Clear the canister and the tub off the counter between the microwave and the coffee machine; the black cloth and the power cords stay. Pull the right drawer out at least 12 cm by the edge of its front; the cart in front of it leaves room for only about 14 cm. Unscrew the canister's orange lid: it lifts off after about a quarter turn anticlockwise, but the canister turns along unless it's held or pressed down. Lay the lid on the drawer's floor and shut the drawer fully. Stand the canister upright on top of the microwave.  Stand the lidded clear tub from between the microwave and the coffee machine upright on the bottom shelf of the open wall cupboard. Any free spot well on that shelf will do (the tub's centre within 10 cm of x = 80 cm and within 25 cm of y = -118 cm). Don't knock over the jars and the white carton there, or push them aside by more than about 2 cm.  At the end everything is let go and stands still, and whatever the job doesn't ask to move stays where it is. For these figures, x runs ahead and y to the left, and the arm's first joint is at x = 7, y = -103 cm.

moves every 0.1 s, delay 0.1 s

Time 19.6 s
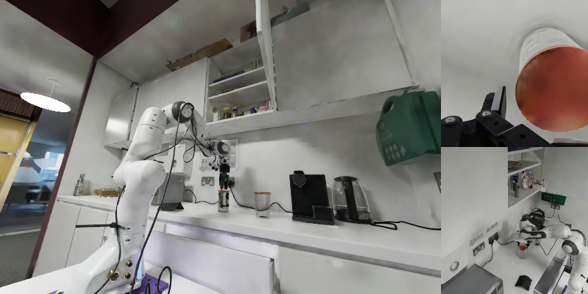C485 R507505521499600498533503594087e439414427

R503514503502499499500
R503513503503499499500
R503510503503499498500
R502508503503499498500
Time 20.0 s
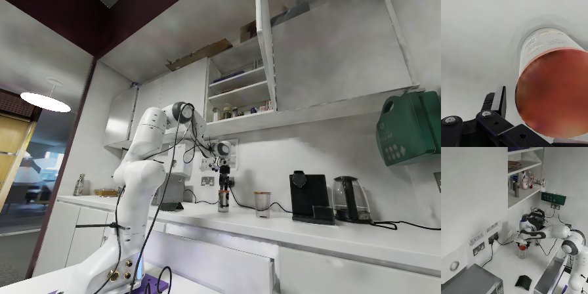C485 R507507521498600497533503594087e439415427

R502506502503499499500
R502506502503499499500
R502505502503499499500
R501505501
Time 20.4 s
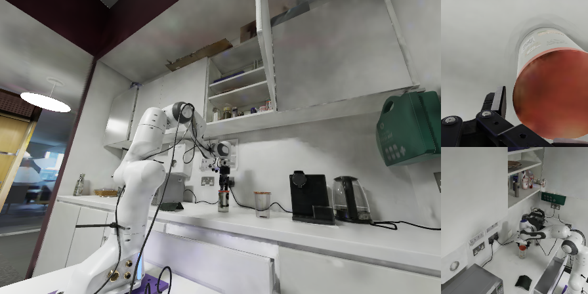C485 R507508522499600499533502595087e439415427

R500503500
hold
hold
R499497499
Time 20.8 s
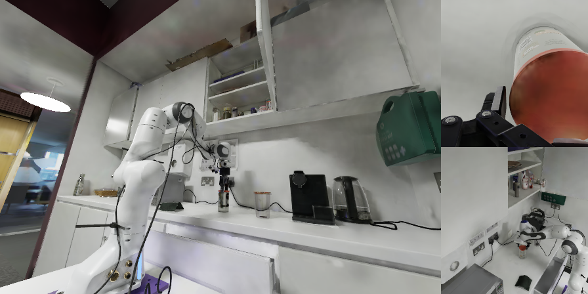C485 R508509522500600500532500595087e439415427

R499497500
R498498500
R497499500
R497500500
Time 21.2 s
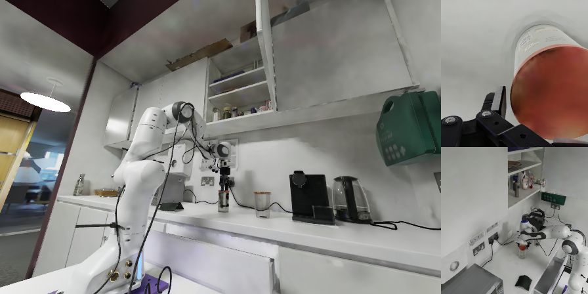C485 R508508522500600500532500595087e439414427

R498500501
hold
hold
R500500500500500500460
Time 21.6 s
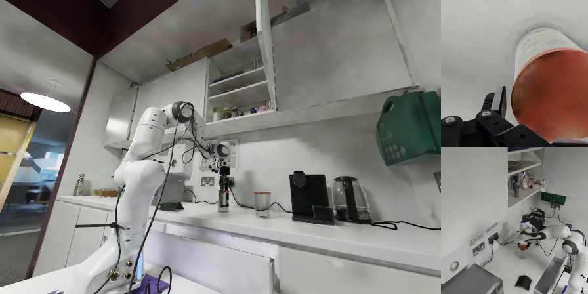C485 R508508522500600500532500595087e439414427

R500500500499500500460
R500500500499500500460
R500501500499500500460
R500501500499500500460
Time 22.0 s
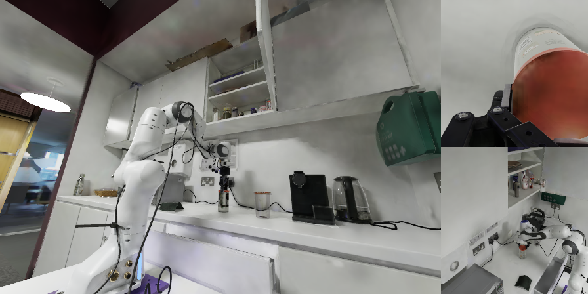C485 R507508522500600500532500595076e439414427

R500501500499500500460
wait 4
R500505500
R500509500
R500511500
R500513500
R500514500
R501513500
R501513500499492500490
R501513500499484500490
R501513500499463500490
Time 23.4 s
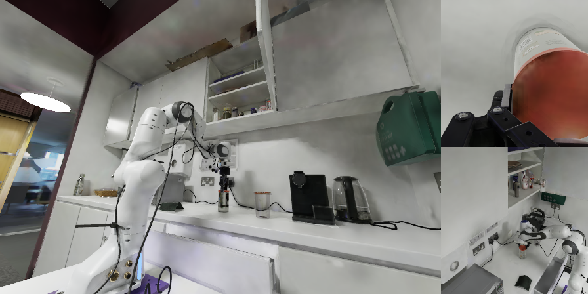C485 R507508522500600500526500596076e439414427

R501514499499446500490
R503514498499435500490
R504513497499430500490
R504513497499428500490
